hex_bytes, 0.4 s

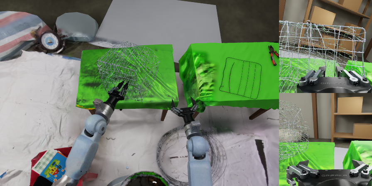R 228 1100 481, -14 25 96, 99 1 14, 103. L -79 1038 544, 44 21 87, 88 -31 -37, 26. Camera 1231, 0 91 42, 100 0 0

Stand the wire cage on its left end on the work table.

80080080080080080000094D80583C7A39203CFFFF
